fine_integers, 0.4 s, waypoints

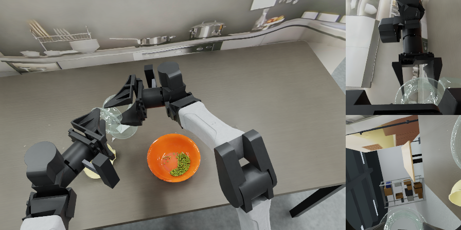R 430 97 251, 10 99 -11, -15 -9 -98, 59. L 400 127 284, 74 -67 -7, -16 -8 -98, 39. Camera -1 2 824, 57 -10 -82, -17 -99 0
42987,9744,25067,-16694,2066,330,5906,40016,12700,28367,-9670,17654,-17804,3918

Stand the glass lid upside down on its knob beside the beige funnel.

42987,9744,25067,-16775,2097,322,1842,40121,12723,28490,-9785,17535,-17890,4004
